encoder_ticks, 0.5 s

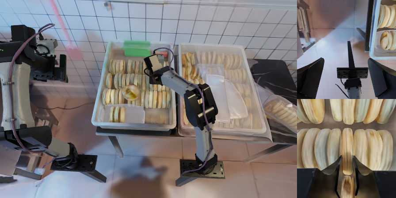R joints 33 120 93 -27 20 25, 456 -72 88, 66 1 -75, 2 -100 1, 17. L joints 11 85 111 -88 6 10, 273 353 316, 47 -1 -88, -1 -100 0, 87. Camera -159 -44 922, 51 1 -86, 4 -100 2
2420,3412,3111,1738,2280,2328,17,2179,3019,3309,1047,2115,2162,87

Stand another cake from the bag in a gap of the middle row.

2420,3405,3129,1713,2279,2328,32,2179,3019,3309,1047,2115,2162,87
